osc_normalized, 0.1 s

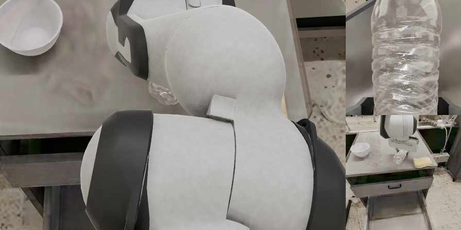R 702 -42 34, 0 0 -100, 47 88 0, 60. Camera 140 -24 905, 45 1 -89, 2 -100 0

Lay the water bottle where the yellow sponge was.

[-0.008, 0.015, 0.071, -0.002, -0.002, -0.007, -0.41]
